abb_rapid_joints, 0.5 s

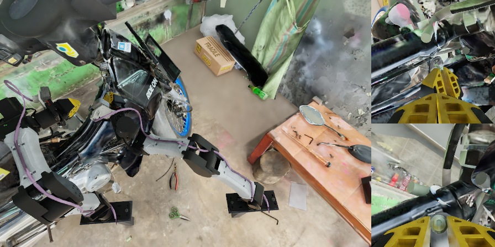R joints 66 141 117 46 43 -47, 374 237 310, 90 33 27, 16 -85 50, 15. L joints 35 79 78 -51 76 -17, 325 343 337, 68 -71 -19, -14 -39 91, 0. Camera -139 -36 908, 52 -2 -85, -7 -100 -2
T_ROB_R: MoveAbsJ [65.7,140.6,116.9,45.8,43.0,-47.3], vmax, fine, tool0;
T_ROB_R: g_MoveTo 14.7;
T_ROB_L: MoveAbsJ [35.2,79.1,77.9,-51.3,76.0,-16.5], vmax, fine, tool0;
T_ROB_L: g_MoveTo 0.0;

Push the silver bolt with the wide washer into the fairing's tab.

T_ROB_R: MoveAbsJ [65.1,140.6,116.6,47.0,42.5,-47.0], vmax, fine, tool0;
T_ROB_R: g_MoveTo 0.0;
